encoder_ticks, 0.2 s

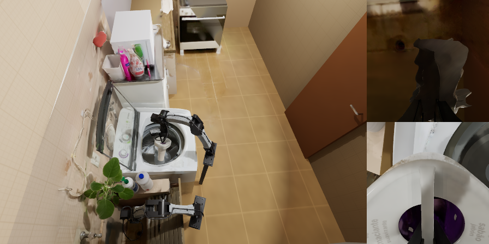R joints -4 116 108 -84 -33 -35, 382 -165 643, 0 54 -84, 50 -72 -47, 7. L joints 18 142 86 -21 0 2, 448 375 357, 22 7 -97, 28 -96 -1, 13. Camera 59 395 1939, 14 -50 -85, -96 -27 0
2003,3369,3273,1089,1674,1650,7,2251,3664,3029,1809,2046,2069,13

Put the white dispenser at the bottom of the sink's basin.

2023,3306,3210,1101,1573,1649,0,2247,3739,3095,1803,2047,2048,0
